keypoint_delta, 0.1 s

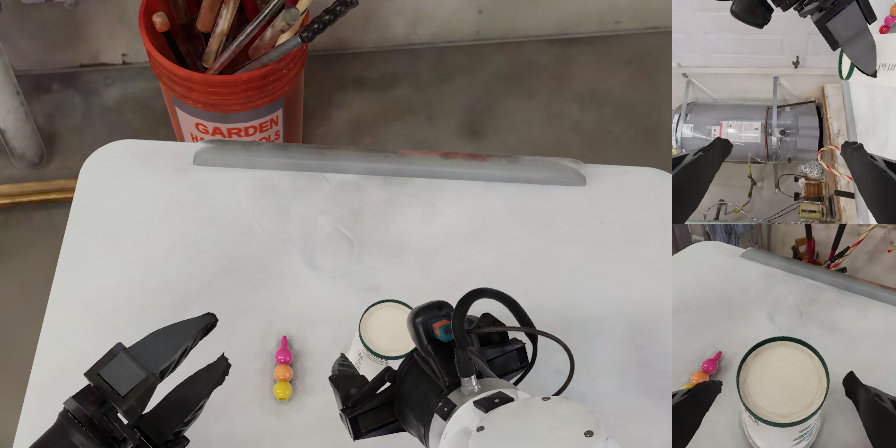R 44 699 320, -31 65 69, 92 0 40, 83. L -103 612 271, 66 0 75, 0 100 0, 83. Camera 777, 0 85 53, 100 0 0

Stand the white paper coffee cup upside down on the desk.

R499499499496499499504500502 L500500500500505500500496500
